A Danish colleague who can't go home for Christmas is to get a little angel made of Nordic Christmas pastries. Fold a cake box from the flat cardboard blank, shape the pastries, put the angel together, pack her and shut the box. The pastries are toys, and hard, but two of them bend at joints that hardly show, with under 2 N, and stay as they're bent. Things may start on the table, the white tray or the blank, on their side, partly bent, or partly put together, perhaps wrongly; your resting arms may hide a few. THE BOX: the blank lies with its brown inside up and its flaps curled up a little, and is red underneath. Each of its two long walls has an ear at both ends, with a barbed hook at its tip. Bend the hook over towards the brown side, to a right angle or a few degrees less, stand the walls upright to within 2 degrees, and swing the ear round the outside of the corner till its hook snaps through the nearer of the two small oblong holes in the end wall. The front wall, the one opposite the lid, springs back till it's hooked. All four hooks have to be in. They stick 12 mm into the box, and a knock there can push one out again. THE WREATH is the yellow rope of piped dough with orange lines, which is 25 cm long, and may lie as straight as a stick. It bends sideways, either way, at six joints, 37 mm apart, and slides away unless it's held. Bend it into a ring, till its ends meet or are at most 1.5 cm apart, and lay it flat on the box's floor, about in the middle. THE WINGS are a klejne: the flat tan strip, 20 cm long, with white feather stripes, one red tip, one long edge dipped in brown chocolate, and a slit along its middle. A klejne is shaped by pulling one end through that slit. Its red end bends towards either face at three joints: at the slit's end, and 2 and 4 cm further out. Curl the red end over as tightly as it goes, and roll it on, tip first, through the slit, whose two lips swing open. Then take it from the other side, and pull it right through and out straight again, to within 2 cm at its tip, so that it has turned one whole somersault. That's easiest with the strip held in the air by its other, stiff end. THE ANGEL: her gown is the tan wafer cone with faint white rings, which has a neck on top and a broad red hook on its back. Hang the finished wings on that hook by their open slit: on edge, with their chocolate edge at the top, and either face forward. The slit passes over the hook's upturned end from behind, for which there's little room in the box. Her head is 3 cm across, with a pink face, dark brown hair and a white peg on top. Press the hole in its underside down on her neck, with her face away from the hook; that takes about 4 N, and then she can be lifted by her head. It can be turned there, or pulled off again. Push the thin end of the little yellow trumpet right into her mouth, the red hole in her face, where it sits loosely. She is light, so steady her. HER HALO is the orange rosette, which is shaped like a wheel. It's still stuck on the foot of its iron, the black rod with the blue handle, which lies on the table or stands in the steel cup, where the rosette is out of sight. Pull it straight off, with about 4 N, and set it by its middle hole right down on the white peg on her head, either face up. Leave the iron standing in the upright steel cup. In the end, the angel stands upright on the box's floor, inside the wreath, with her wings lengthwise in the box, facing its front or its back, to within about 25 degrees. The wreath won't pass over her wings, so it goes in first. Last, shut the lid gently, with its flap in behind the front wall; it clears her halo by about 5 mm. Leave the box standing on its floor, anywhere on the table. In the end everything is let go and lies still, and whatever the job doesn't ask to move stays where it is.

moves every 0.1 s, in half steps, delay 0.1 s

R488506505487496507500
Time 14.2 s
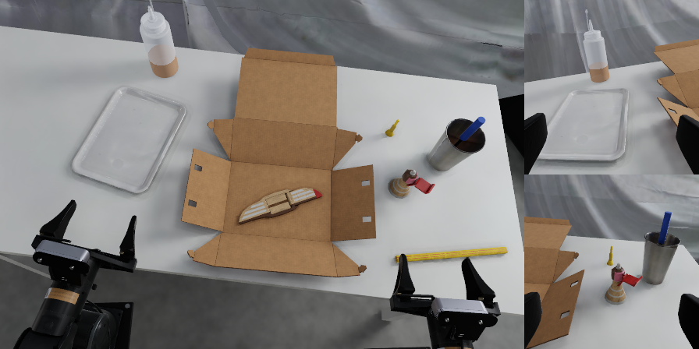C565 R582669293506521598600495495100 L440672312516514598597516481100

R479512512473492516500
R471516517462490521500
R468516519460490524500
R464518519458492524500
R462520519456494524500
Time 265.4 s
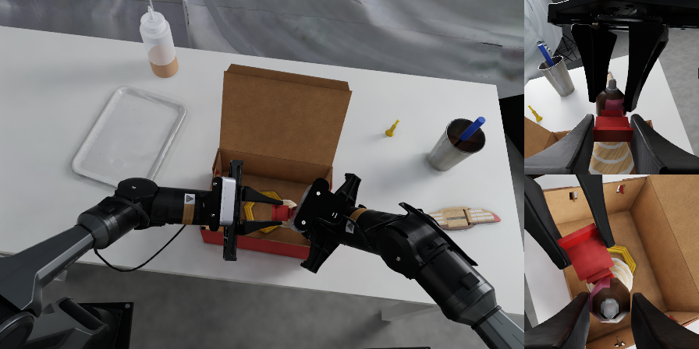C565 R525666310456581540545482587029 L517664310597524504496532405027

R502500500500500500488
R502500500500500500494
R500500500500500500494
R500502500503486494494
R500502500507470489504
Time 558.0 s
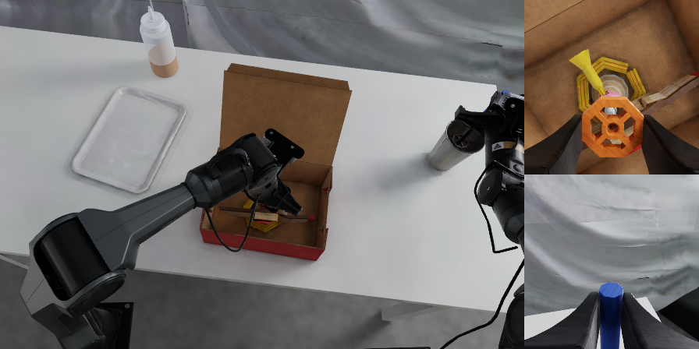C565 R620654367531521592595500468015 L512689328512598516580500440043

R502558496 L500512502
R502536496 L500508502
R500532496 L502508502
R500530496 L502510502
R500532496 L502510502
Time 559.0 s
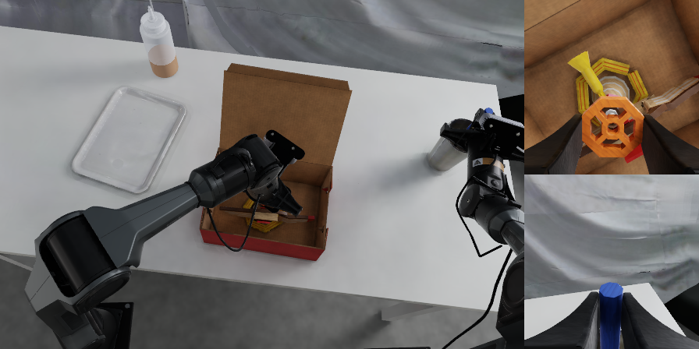C565 R620668367532521593595500468015 L512691329512598516580500440043

R499520494 L502508500
R499514494 L502506502
R499510494 L502504502
R499508494 L502504502
R500508496 L502504500
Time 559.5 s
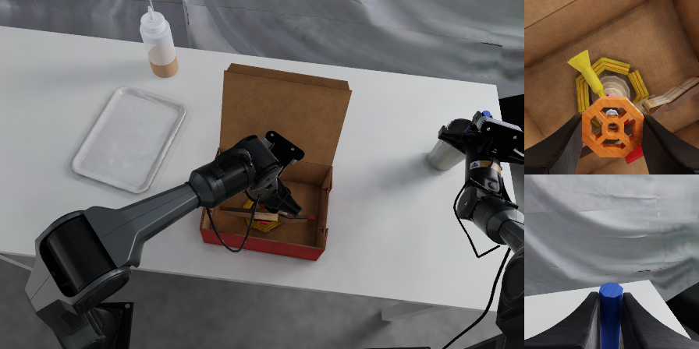C565 R620670367532521593595500468015 L511692328512598516580500440043

R500506496 L502504502
R500506496 L502504502
R500506498 L502504502
R498506498 L502504502
R500506496 L502504502
R500504496
R500504496
R498504498
R498504498
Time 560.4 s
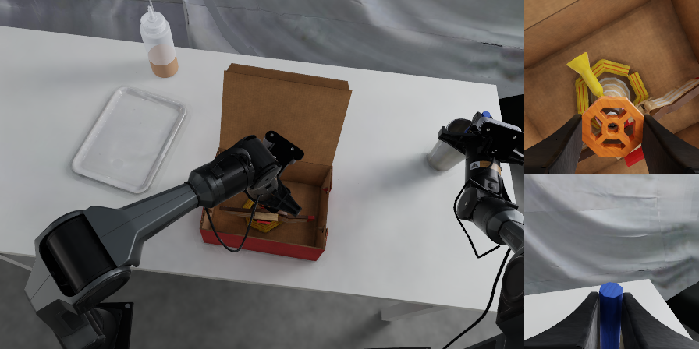C565 R620670367531521593595500468015 L512692329513598516579500439043

R498504496
R500504496
R500510496 L500504500
R500516498 L500508500
R498516498 L500508500
R498518496 L500508500
R500520496 L500510500
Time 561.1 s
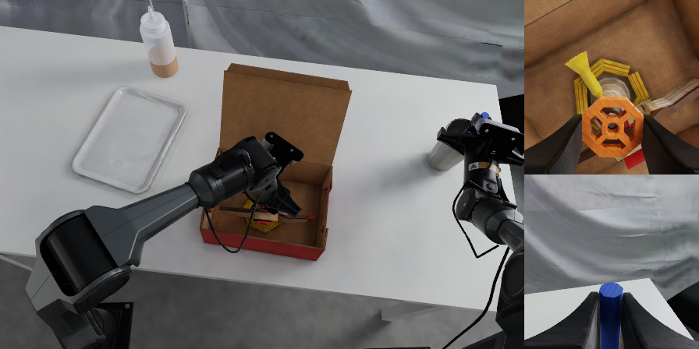C565 R620671367531521593595500468015 L512693329513598516579499439043

R500516496 L500508500
R498512498 L500508500
R498508496 L500510500
R498506496 L500508500
R500506496 L500504500
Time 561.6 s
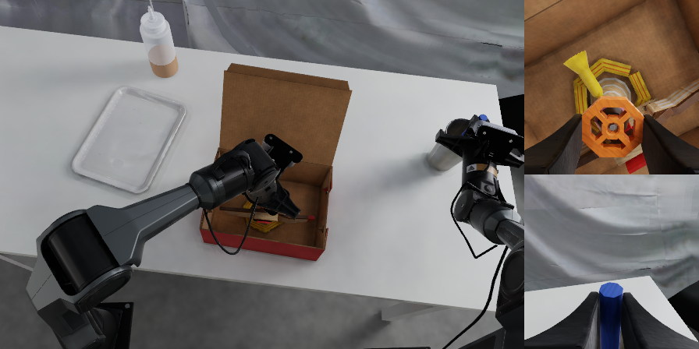C565 R620673367532521593595500468015 L511695329513598516579499439043

R498506498
R500506498
R498506496
R498504496
R500504498
R498504498
R498504498
R500504498
R498504498
R498504498
R498504498
R498506498
R500508498 L500502500
R500510498
R498512498 L500504500
R500510496500500500540 L500504500500500500524
R500508496500500500540 L500504500500500500524
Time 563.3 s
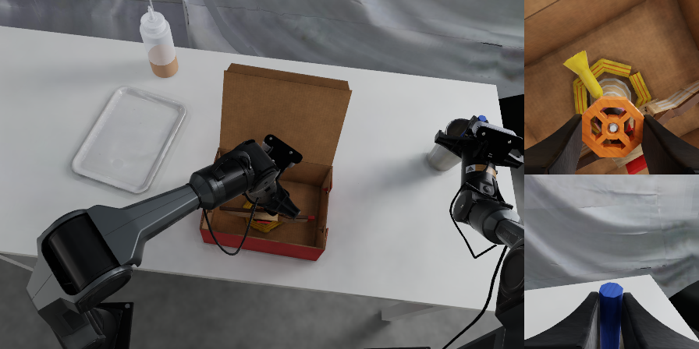C565 R620674367531521593595500468019 L512695329513598516579499439046

R498506498500500500540 L500504498500500500516
R500506498498500500540
R498508496498500500532
R498508496498500500517
R498508496
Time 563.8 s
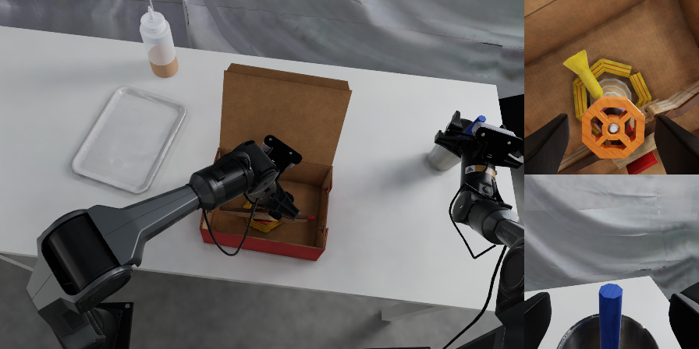C565 R620674367532520593595500468087 L511696329513598516579499439065

R498508498
R498508498
R500506498
R500504498
R500506498
R500506498
R500504498
R494484482 L496474496
R489462467 L493448493
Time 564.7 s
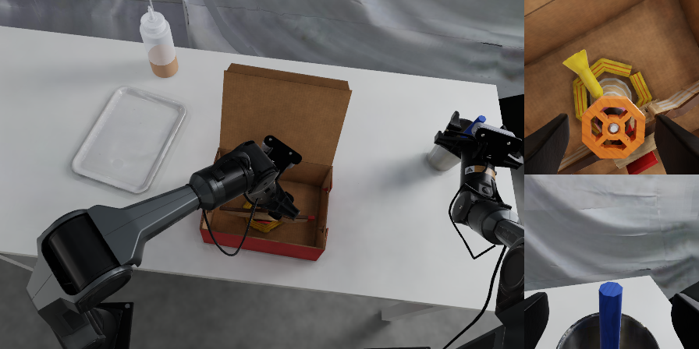C565 R620674366532520593595500468089 L511696329513598516579499439065

R482440457 L489430487500500498500
R478428456498498500500 L489418485500498496500
R459432471493490493500 L491434487501496486495
R443440487489484485500 L495452490502494478495
R432446498486480481500 L495468492502494474500
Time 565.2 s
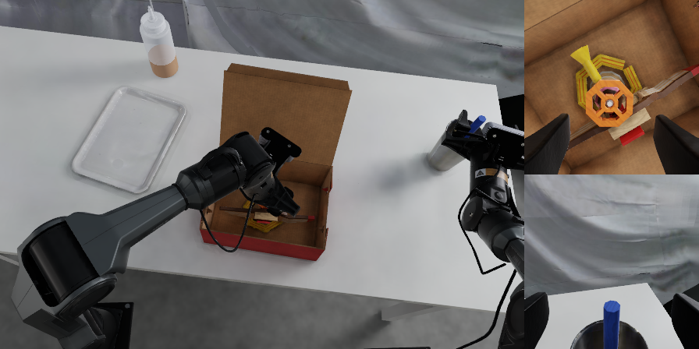C565 R616662360530520593595499470089 L510685326517597516580496440063

R426446503486476477500 L499476494503492470493
R426442505488476477500 L501476492505492467493
R430446504488476477500 L503476494505492469500
R426450505488474475500 L503476492507490467493
R422452503486474473500 L501476488507488465493
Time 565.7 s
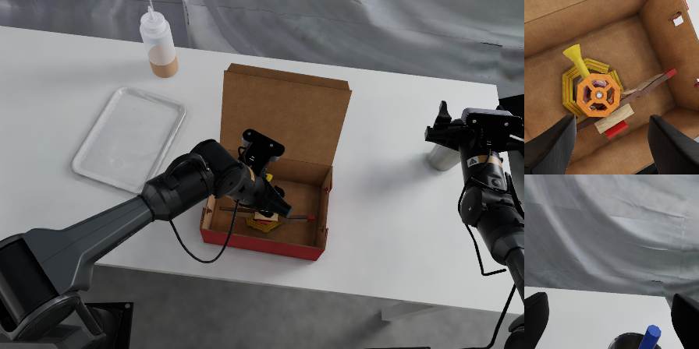C565 R602653361518525595598484486089 L510682324534592519581481444054

R432460502488478475500 L501480490507490467500
R428462502486476473505 L501480488507488467493
R424462501486476473505 L501480484509488465493
R436466500488480479500 L501482486507488469500
R432468498486478477500 L500482480509488467491
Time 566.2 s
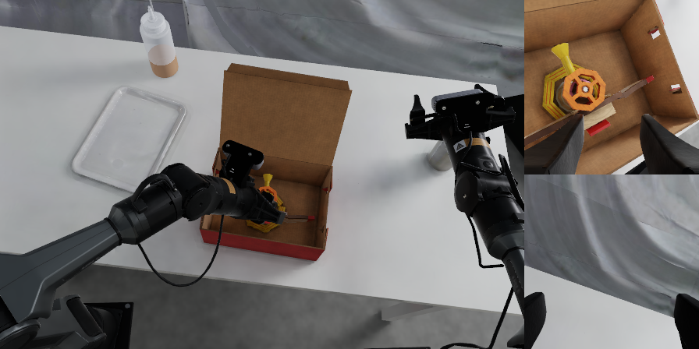C565 R587646363506531595594466505093 L510680320551582526580466450043

R426470499484476473500 L500484474511486463492
R442476497488482479500 L502484478511490471500
R436480498486482475500 L501488470511488469490
R428484498483480471500 L501492462513486465492
R448486499488484479500 L499492470510490473494
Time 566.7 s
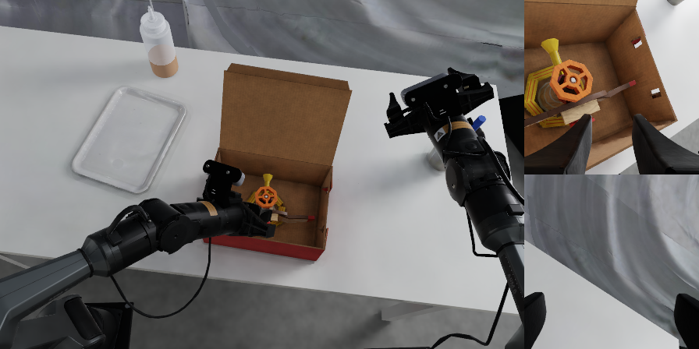C565 R574641364498539592585452523093 L509679315564569535576453455029

R446498501486482477500 L497504462514488473485
R442506501482480474500 L494514450518486472492
R448506501482484478500 L492514455516486475492
R444508499482484478500 L489528463519484488490
R444510499484484477500 L489540465522484498494
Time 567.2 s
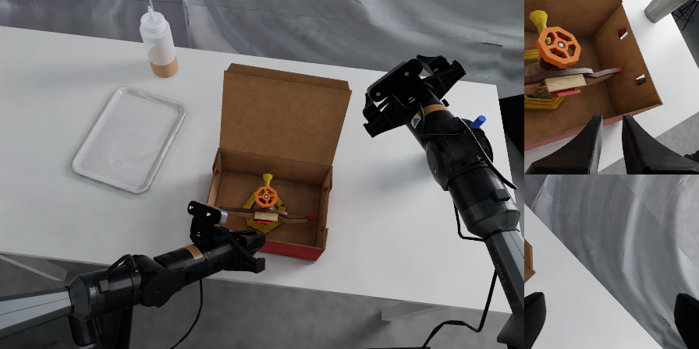C565 R562640364492548588572442538093 L508683304571554546570444456011

R448510501484484475500 L489548465524488504494
R438516499481480470500 L486556477527486514500
R430518500479476466500 L491558485532488521500
R422526499476474460505 L500544504525490516500
R420530499476474458505 L508530519517494511500
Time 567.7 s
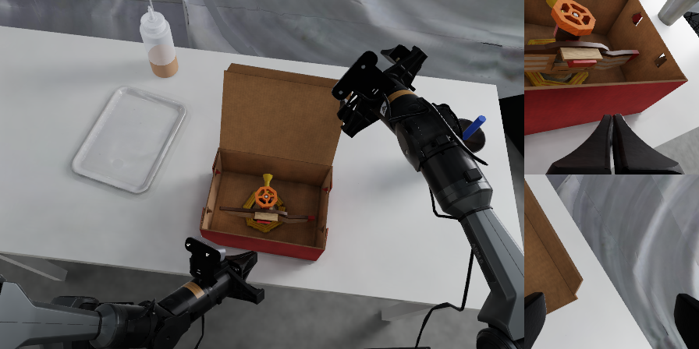C565 R547642365489560579553436556095 L506695298562549561578459453000

R421536497476476458500 L517518529508498503500
R423540497476478460500 L525512532
R451530496481486472500 L522502524
R453532496483486471500 L517496513
R449534496483486467500 L512496505
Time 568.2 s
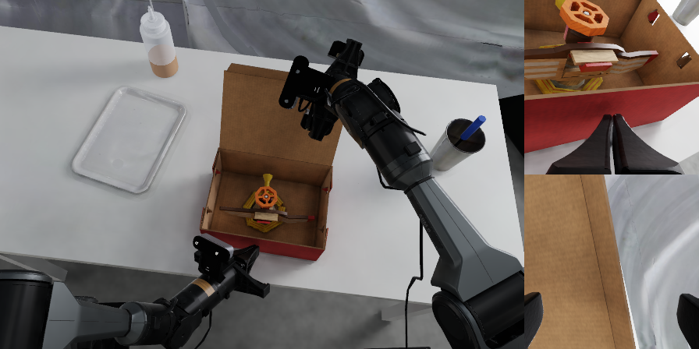C565 R532648366492571570529435570097 L508699303560549564580463453000

R458530498485488471500 L510496501
R457534496486488473500 L510496501
R463532495488490477500 L510496501
R468528497490492477500 L508496501
R474524496490492479500 L508496501
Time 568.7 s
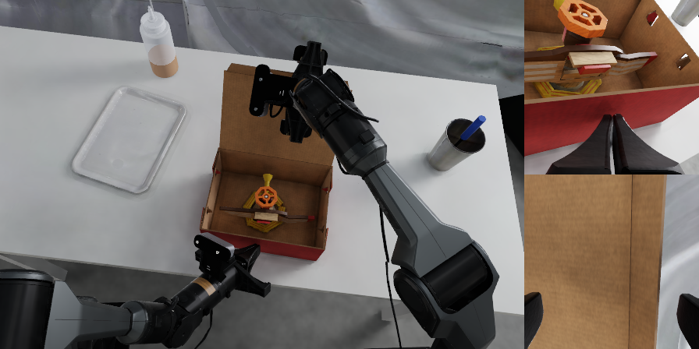C565 R522655366498577563512437577097 L508699304560548564580463453000

R484516495493494485500 L508496501
R494514499495498490500 L508496499
R500514504497500494500 L508496499
R505514508 L508496499
R505512508 L508496499
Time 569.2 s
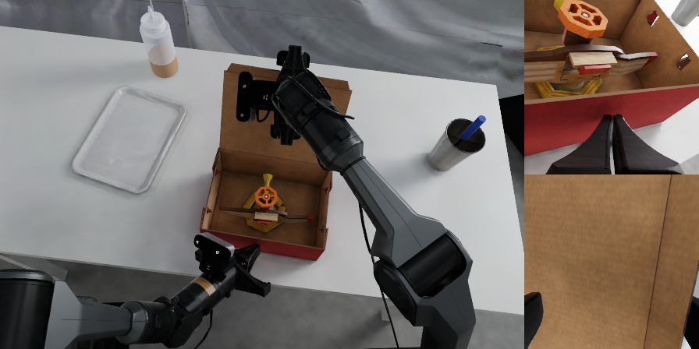C565 R518659367501580561505439579097 L508699304560548564580463453000

R505510510 L508496499
R505508512 L508496499
R505506512500502498500 L506498499
R507502509
R507498505
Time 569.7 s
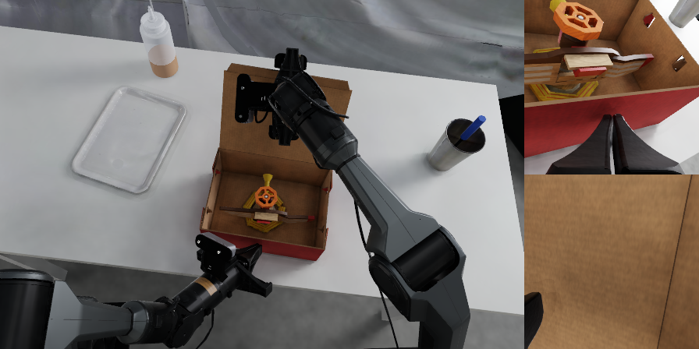C565 R517662368502580560504440580097 L509698304561548564580462452000

R508496501
R510496501
R510496499
R510498499
R508498499
R508498499
R510498499
R510498499
R508498499
R510496499
R510496499
R510506497
R509516493
R509524491
R507520489
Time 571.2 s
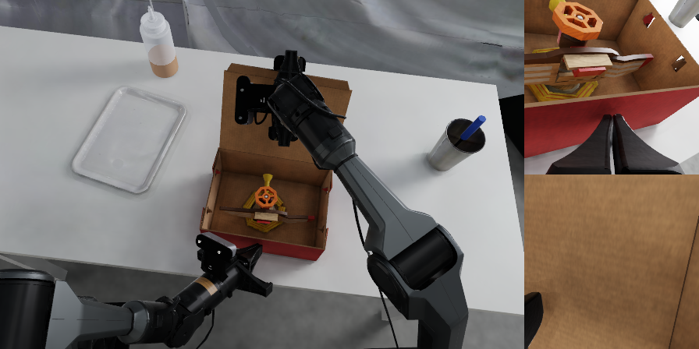C565 R518665369502580560503440580098 L509698304561548564579462452000

R507526485
R508534481496502496500
R507526465493504495500
R508516449492504495500
R503502440492504495500
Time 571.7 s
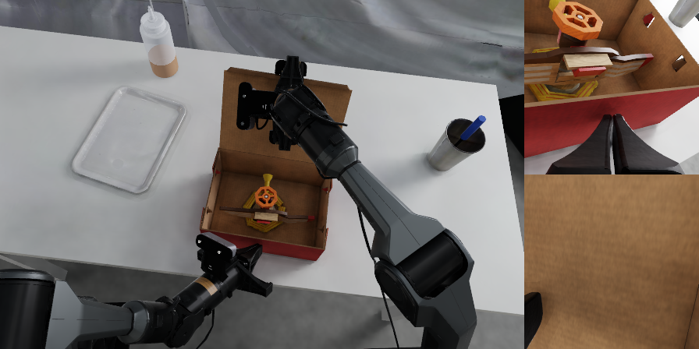C565 R518667368501578562504438578098 L509698304561548564579462452000

R498488434494502497500
R498484432496502496500
R495486426496502496500
R495490424494502497500
R495494424492502497500
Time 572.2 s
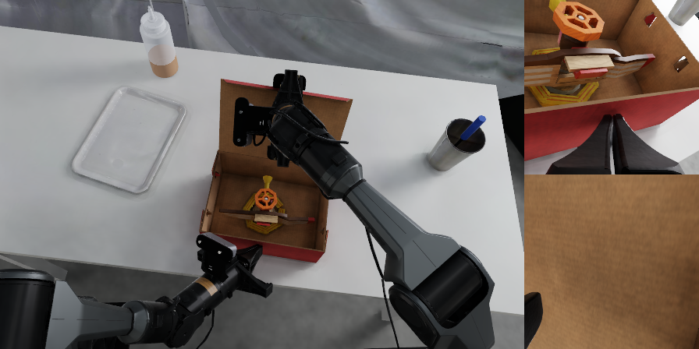C565 R516663357501578563504437578098 L509698303561548563579463452000

R497496422484502497500
R497498422476502496500
R497502418474502496500
R497506416476502496500
R497510416482500496500
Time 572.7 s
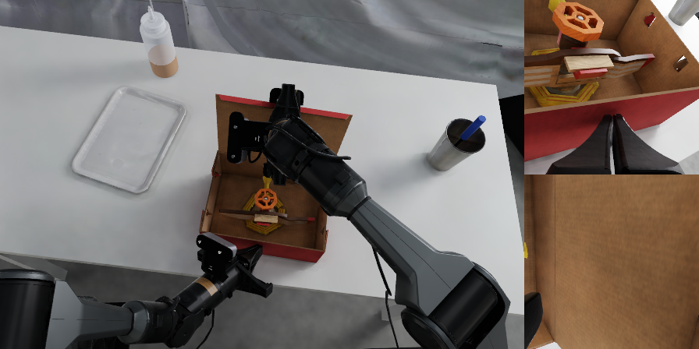C565 R515661347501582558505442582098 L509698303561548563579463452000

R497516416486500497500
R495522416488502497500
R495524418490502497500
R497528422492502495500
R497532424492502495500
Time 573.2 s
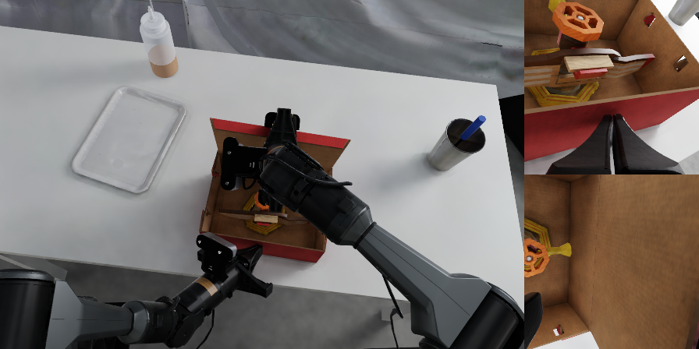C565 R513662334500584554505446584098 L509698303561548563579463452000

R501534426492502495495
R504534427493502495495
R504532437492502495489
R503528446490504495491
R506504453490504497495
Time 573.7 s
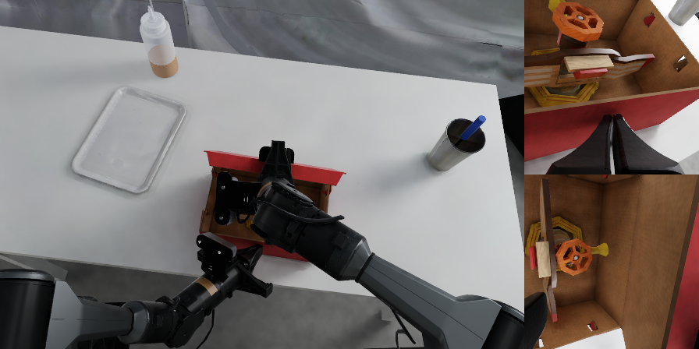C565 R511666323501585552504448585089 L509698303561548563579463452000

R508480455492502497500
R506464455498500500500
R506450455503502506500
R504444459507502509500
R507442463509504511500
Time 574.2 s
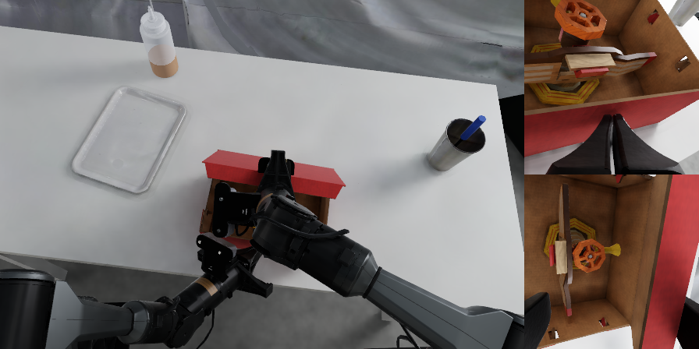C565 R511662317499585552505448585086 L509698303561548563579463452000

R510458475507504507500
R511476485
R511488493 L500504498
R514492495 L500504498
R514492495
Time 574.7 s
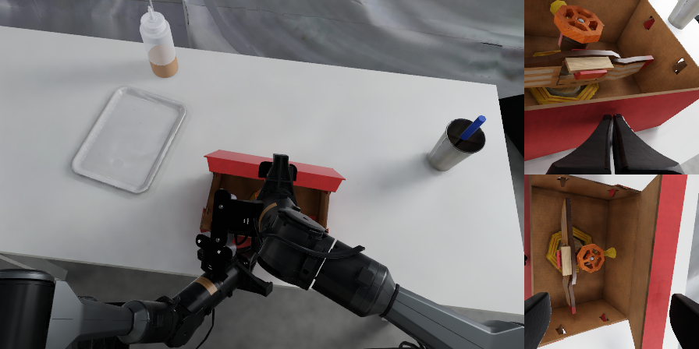C565 R510657313495584555507446584086 L509698304561547564579462452000

R514492497 L500504498
R514492497 L500504496
R514492497 L500504496
R514492497 L502504496
R514492497 L502504496
R514492497 L502504496
R512494497 L502502496
R508496497 L502502496
R504498498 L502502496
L502502496
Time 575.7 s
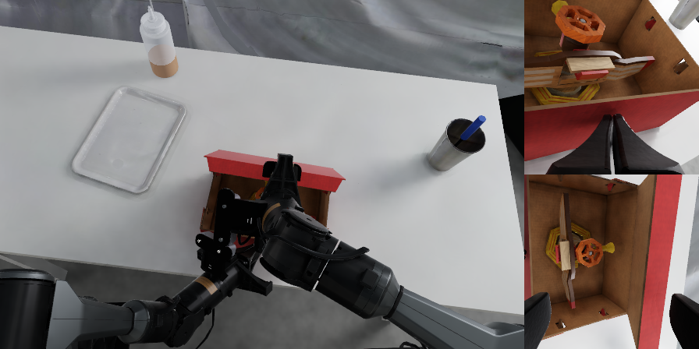C565 R511656313496583555508445583086 L509698304561547564580462453000

L502502496
R498512498 L502502496
R494522501 L502502496
R494528499
R490528499
R490530499
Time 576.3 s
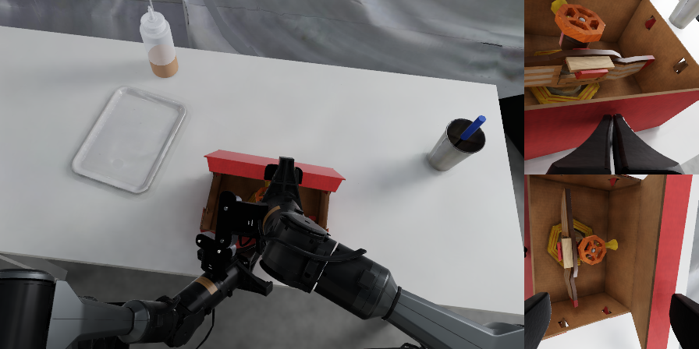C565 R512659312498584555509446583086 L509698304561548564580462453000

R490530499
R492530501
R492530503
R492534505
R493534509
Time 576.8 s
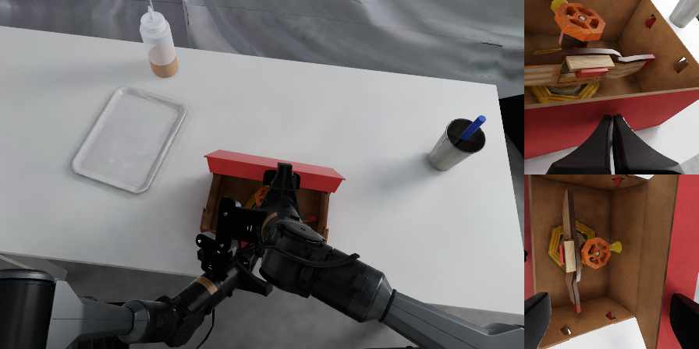C565 R512662313497583556509444583086 L509698304561548564580462453000

R495536510
R497538514
R497534512
R499528510
R499524508
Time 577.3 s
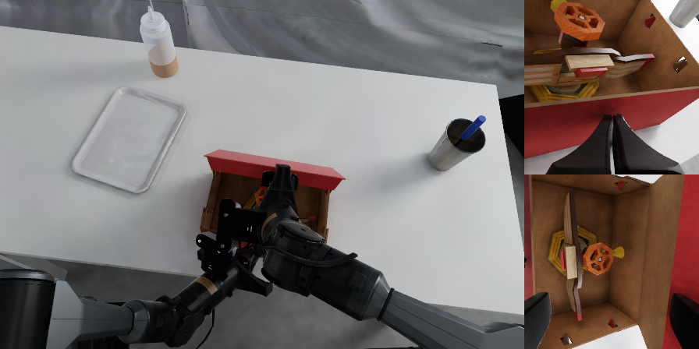C565 R511665314495583556508444583086 L509698304561548564580462453000

R501522508
R500510502
R498498496
R499488490
R497480486
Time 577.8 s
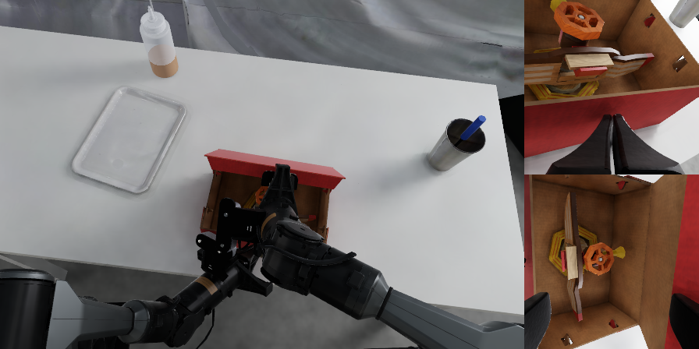C565 R512665314496583556509444582086 L509698304561548564580462453000

R494474482
R492470481
R495478486
R497488490
R495496494
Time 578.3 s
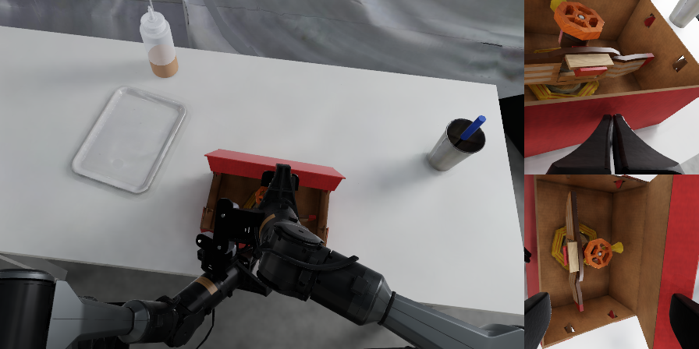C565 R511661311498583556509445583086 L509698304561548564580462453000

R496498496
R496498496
R496498496
R496498496
R496498496
R496498498
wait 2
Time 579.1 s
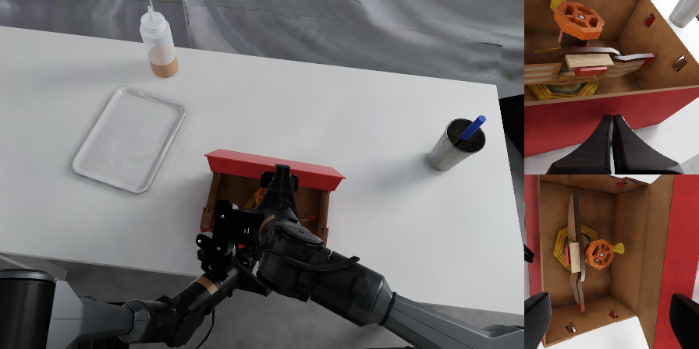C565 R511660311497583555509445583086 L509698304561548564580462453000

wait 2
R503490514498500496500
R507482530497500492500
R510482543497500492500
R512492549497502490500
R510522545493502489500
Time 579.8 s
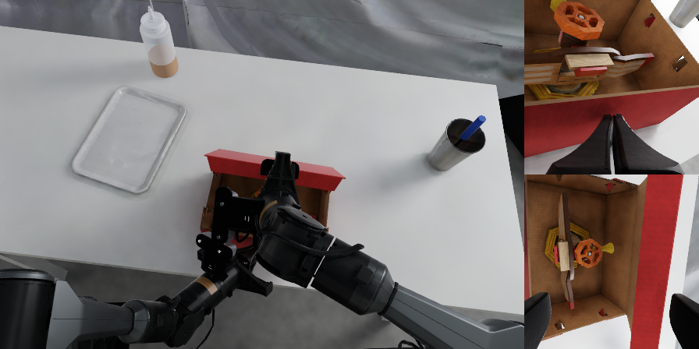C565 R511656315498583555507445583086 L509698304561548564580462453000

R508544539489502487500
R505560530491500489500
R502562522493500493500
R498558502
R495554488494500501500
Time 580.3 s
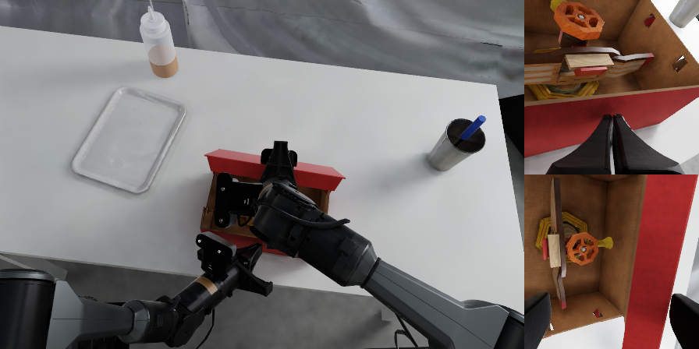C565 R512663320503586551504449586086 L509698304561548564580462453000

R492548475490502501492 L476502496
R493546464484502499492 L451502490
R492550455480500500492 L431504488
R491556449478500498500 L423504487
R493560448478500498500 L425500489
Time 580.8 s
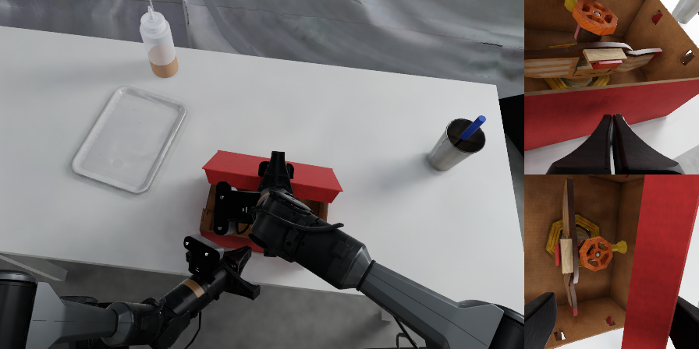C565 R512668317502588548505452588077 L502699302561549563579463452000

R496558452478500498500 L433498490
R496552458482502498500 L445498495502498500500
R497552464482502498500 L466498499
R497554468482500498500 L482498502
R497554470482500498500 L492500501
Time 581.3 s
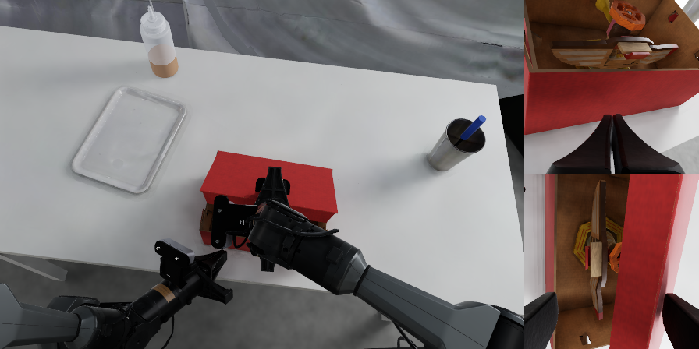C565 R511673312501591540505460591076 L492698300560549563580462453000

R498552474484500497500 L494500501
R500550476486500495500 L494500503
R500550478486500495500 L492500503
R500552480486500495500 L492500503
R500554480486500495500 L492500503
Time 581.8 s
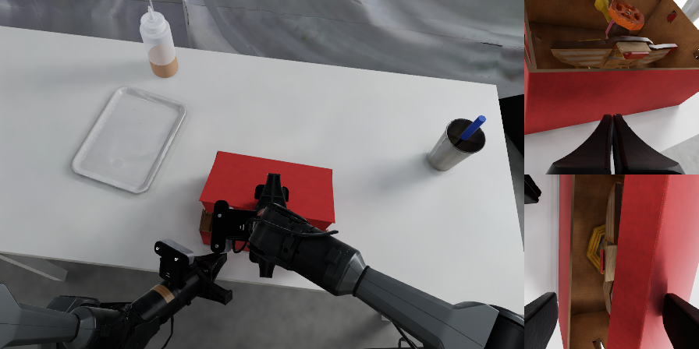C565 R510676309500593536506464593076 L492698300561549563579462453000

R500552482487500493500 L494500503
R501546484487500493500 L494500503
R503542486489500493500 L494500503
R503538488492500495500 L494500503
R503536488492500495500 L494500503
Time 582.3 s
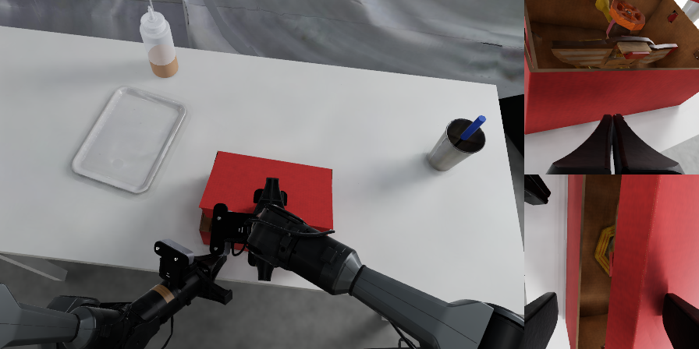C565 R510678308500594534506466594076 L492698300561549563580462453000

R503536488492500495500 L494500503
R503536490492500495500 L494500503
R503536490492500495500 L494500503
R503534490492500495500 L494500503
R503536488492500495500
R503536488492500495500
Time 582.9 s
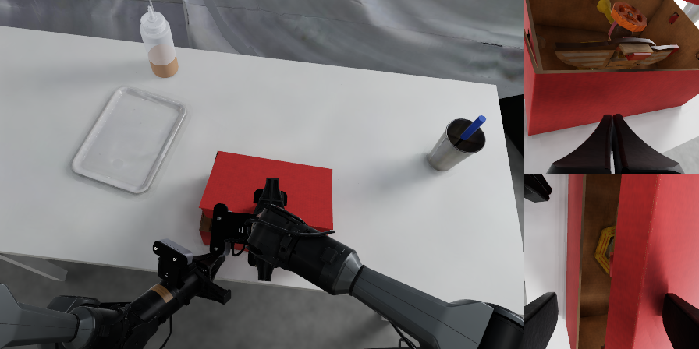C565 R510678308500594534506466594076 L491698300560548564580463453000

R503536490492500495500
R503534490492500495500
R503534490492500495500
R503546488490500495500
R503556486488498495500
R503564484486498495500
R505568484485498493500
R505568486487500493500
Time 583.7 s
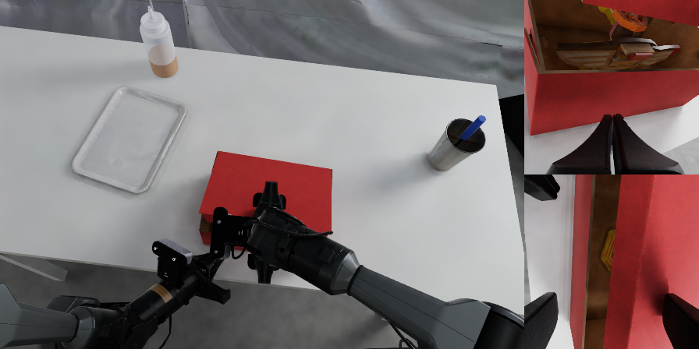C565 R509682307500595531505469595076 L491698300560548564580463453000

R505568488488500495500
R507566487488500495500
R507564489488502495500
R507556491488502495500
R509554493490502495500
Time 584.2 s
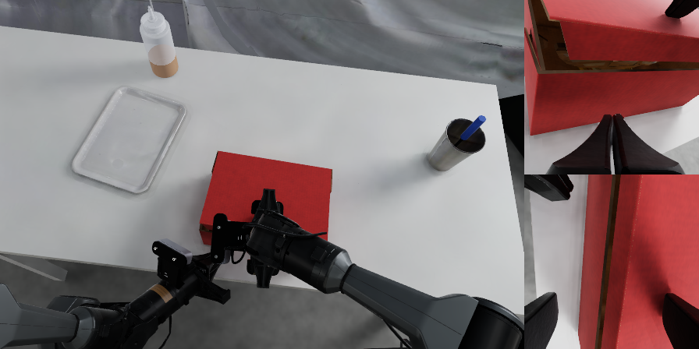C565 R509688305499596528505472596075 L491698300560548564580463453000

R509552493490500495500
R509552493490500495500
R509552493489502493500
R510552495490502495500
R510552495490502495500
